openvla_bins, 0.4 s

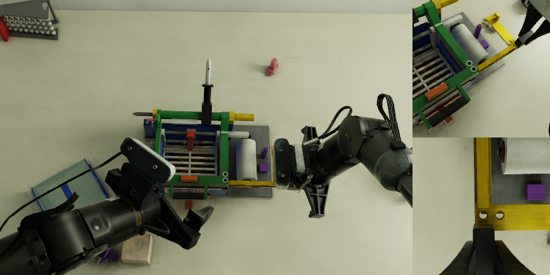R 165 85 803, -29 39 87, 2 -91 41, 14. L -40 87 644, 54 -12 83, 76 49 -42, 99. Camera 849, 4 -42 -91

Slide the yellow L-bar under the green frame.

120 128 129 128 128 128 22 128 128 128 128 128 128 254
